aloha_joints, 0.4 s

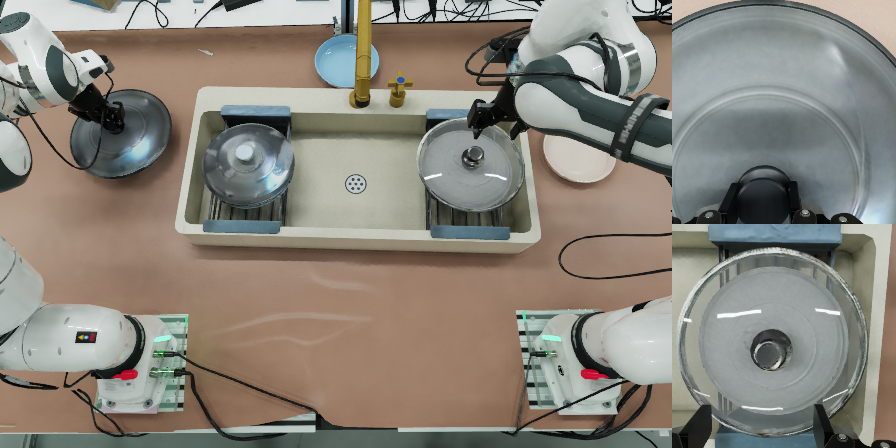R joints 18 -14 10 -130 4 115 28, 406 -292 299, -2 1 -100, -4 -100 -1, 74. L joints -1 22 15 -118 -10 137 23, 576 656 94, 1 -2 -100, -5 -100 2, 38. Camera -38 30 1035, 32 1 -95, 0 -100 -2
[-0.014, 0.387, 0.256, -2.052, -0.173, 2.394, 0.393, 0.43, 0.316, -0.250, 0.179, -2.269, 0.071, 2.013, 0.496, 0.83]

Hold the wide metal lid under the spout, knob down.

[-0.043, 0.249, 0.285, -1.992, -0.082, 2.192, 0.321, 0.00, 0.316, -0.250, 0.179, -2.269, 0.071, 2.013, 0.496, 0.83]
